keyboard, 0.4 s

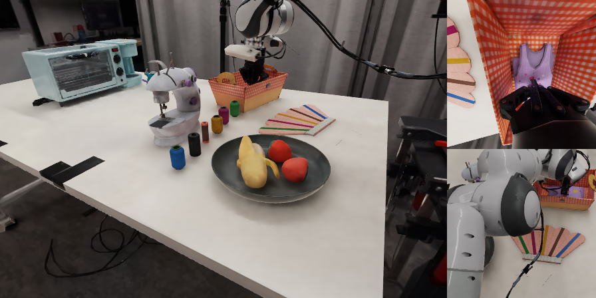R 103 280 958, -5 99 10, -70 -11 70, 1. Camera 320, -1 49 87, 100 3 0

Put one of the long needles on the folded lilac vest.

> r1 x1
